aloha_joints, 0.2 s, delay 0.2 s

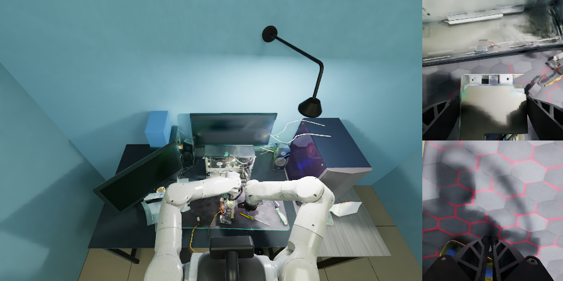R joints -161 59 122 -101 160 25 -35, 356 -175 13, -3 -1 -100, 10 -99 1, 3. L joints 5 -86 21 -71 -149 21 58, 491 -66 52, 34 -6 -94, -18 -98 0, 68. Camera -50 56 1165, 65 -1 -76, -3 -100 -1
[0.079, -1.496, 0.360, -1.242, -2.595, 0.362, 1.005, 0.82, -2.810, 1.037, 2.131, -1.769, 2.793, 0.440, -0.615, 0.03]

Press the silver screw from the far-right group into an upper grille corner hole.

[0.079, -1.496, 0.360, -1.242, -2.595, 0.362, 1.005, 0.33, -2.795, 0.980, 2.123, -1.796, 2.878, 0.314, -0.660, 0.00]
